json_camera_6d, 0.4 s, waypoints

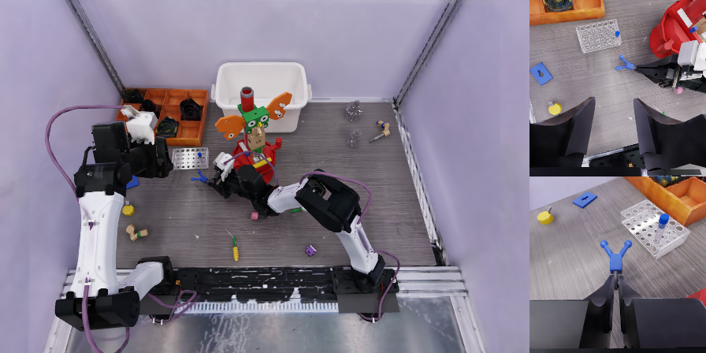R -183 18 1014, -88 -30 38, 47 -72 51, 5. L -284 -36 817, 20 -30 93, 98 11 -18, 50. Camera 968, 0 -49 -87
{"right": {"position": [-0.183, 0.018, 1.014], "rotation": [-0.123, -0.621, -0.774, 0.466, -0.725, 0.508], "gripper": 0.005}, "left": {"position": [-0.284, -0.036, 0.817], "rotation": [0.048, -0.947, -0.316, 0.978, 0.108, -0.176], "gripper": 0.050}}

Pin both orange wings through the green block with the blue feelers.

{"right": {"position": [-0.140, -0.003, 0.904], "rotation": [0.352, -0.685, -0.638, 0.590, -0.366, 0.719], "gripper": 0.000}, "left": {"position": [-0.224, -0.035, 0.851], "rotation": [-0.321, -0.947, 0.001, 0.738, -0.251, -0.626], "gripper": 0.050}}
